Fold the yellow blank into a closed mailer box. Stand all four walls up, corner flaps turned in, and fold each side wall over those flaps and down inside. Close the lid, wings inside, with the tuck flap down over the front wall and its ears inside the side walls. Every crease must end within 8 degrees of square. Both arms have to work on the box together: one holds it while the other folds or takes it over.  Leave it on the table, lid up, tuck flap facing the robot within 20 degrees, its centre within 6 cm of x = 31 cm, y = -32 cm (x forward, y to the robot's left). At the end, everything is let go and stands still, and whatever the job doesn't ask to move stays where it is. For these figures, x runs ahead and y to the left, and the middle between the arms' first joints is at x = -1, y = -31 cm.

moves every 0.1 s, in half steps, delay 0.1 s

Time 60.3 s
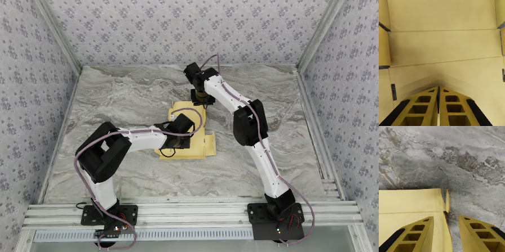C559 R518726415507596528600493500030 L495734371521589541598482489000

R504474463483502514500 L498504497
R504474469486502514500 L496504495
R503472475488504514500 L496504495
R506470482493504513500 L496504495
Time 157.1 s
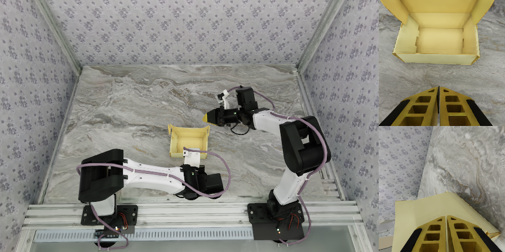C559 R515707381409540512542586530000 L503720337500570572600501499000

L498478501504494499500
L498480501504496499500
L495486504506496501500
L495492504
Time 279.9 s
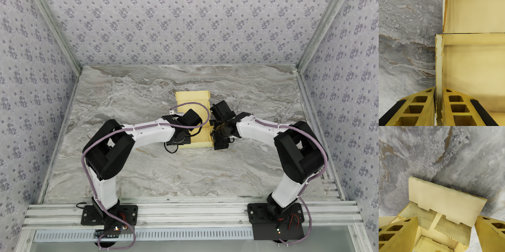C559 R528730374477592531515535408068 L490730373496591542600502506006

R497492502
R497492502
R498492501
R498494501
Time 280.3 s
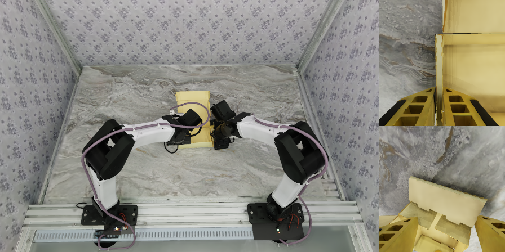C559 R528729374477592531516535408068 L490730373496591542600502506006

hold
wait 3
R501498502
R502494503
R505492503
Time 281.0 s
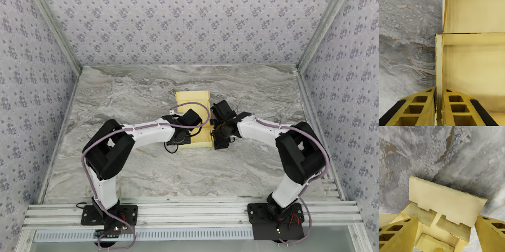C559 R528728374476592532515536408068 L490730373496591542600502506006

R507490502
R510488503
R511488504
R512488503
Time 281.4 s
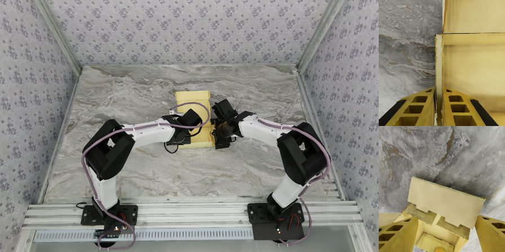C559 R529727374476592531515536408068 L490730373496591542600502506006

R512488503
R512490503
R512492503
R514494504
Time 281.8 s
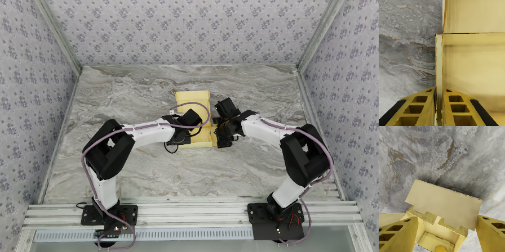C559 R531726375476592531515536408068 L490730373496591542600502506006

R515496503
R510498503
R506500501
hold
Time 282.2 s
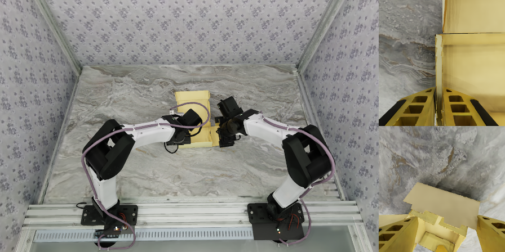C559 R533725375476592531515535408068 L490730373496591542600502506006

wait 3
R503502500
R503504500
R503504500
R503504500
R503504500
R503504500
hold
hold
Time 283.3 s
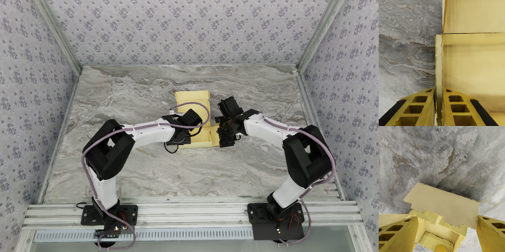C559 R533725375476592531515536408068 L490730373496591542600502506006

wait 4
R497496502
R497492502
R492490503
R490486503
R484482502
R480478503
R478474505
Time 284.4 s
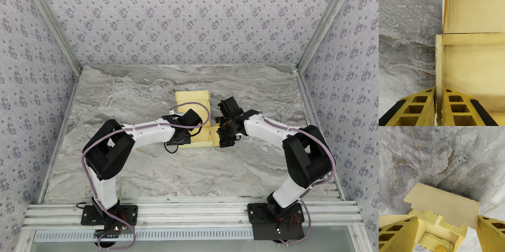C559 R533725375476592532515536408068 L490730373496591542600502506006

R472472504
R472474504
R470476504
R475482504
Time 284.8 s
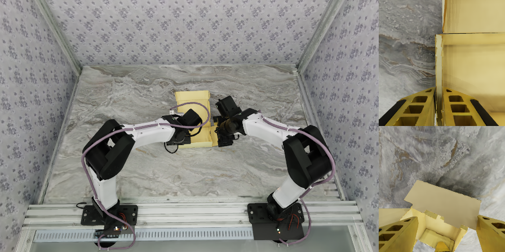C559 R531723375476592532516536408068 L490730373496591542600502506006

R481486505
R487490506
R488490504
R488490504
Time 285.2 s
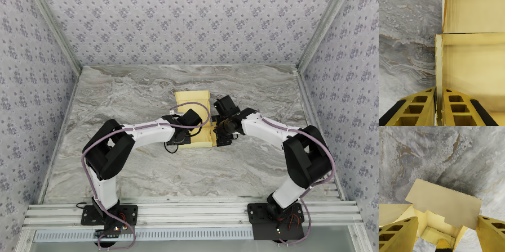C559 R529722375475591532516537408068 L490730373496591542600502506006

R491494505
R497500505
R501506504
R501506504
